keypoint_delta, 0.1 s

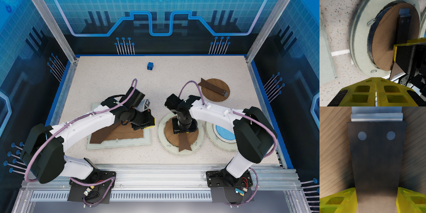R 108 796 318, 1 100 -1, 100 0 10, 39. L -34 725 321, 60 80 3, 79 -61 8, 0. Camera 844, 0 87 50, 100 0 0

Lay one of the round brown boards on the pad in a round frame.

R501503499539500504461500497 L500500500500500500500500500
